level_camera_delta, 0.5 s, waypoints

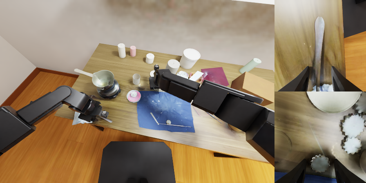R 132 566 366, -2 98 21, 100 0 8, 46. L -199 562 170, 19 98 -6, -33 0 -94, 35. Base. Camera 579, 2 86 51, 100 -2 0

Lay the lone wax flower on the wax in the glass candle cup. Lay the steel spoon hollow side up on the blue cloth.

R500500500500499500499 L497500503500500501501 B500500500
